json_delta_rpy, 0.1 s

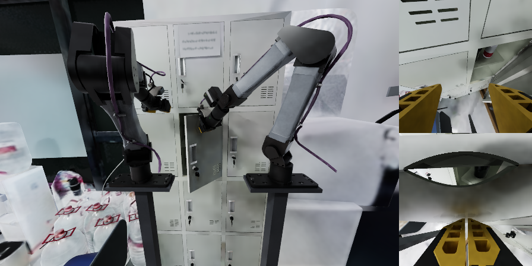R 270 23 129, 61 47 -64, 62 -79 1, 0. L 282 239 235, 81 -24 -53, -27 -96 1, 74. Camera -395 7 274, 97 5 -23, 5 -100 -3

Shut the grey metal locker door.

{"right": {"position": {"x": 9.3, "y": 4.2, "z": 0.9}, "rotation": {"roll": 0.7, "pitch": -1.3, "yaw": -1.1}}, "left": {"grip": 0.81}}
